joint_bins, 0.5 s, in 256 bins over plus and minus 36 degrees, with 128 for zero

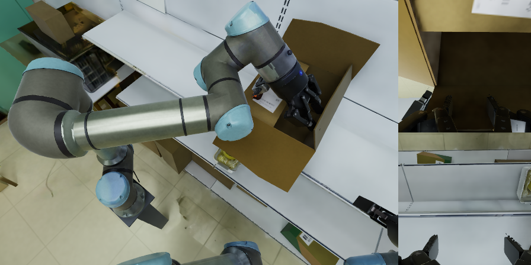R joints 45 -127 110 -96 -70 -40, 376 -366 635, 48 0 -88, 1 100 1, 87. L joints 46 -91 87 -132 -117 30, 460 -121 741, 16 -77 -62, 99 13 9, 51. Camera 51 -58 1172, 39 30 -87, 61 -79 0

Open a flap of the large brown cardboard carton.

128 128 128 128 128 128 254 122 134 120 120 130 129 146
